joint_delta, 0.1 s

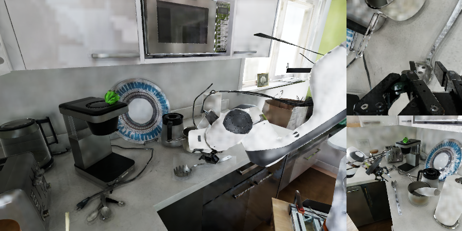R joints -10 -21 9 -153 -64 149 -24, 488 -75 129, 47 -52 -71, -81 8 -59, 35. Camera 305 525 540, 42 -84 -35, -90 -44 -2

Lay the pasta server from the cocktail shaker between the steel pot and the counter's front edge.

R500495498494504501496501
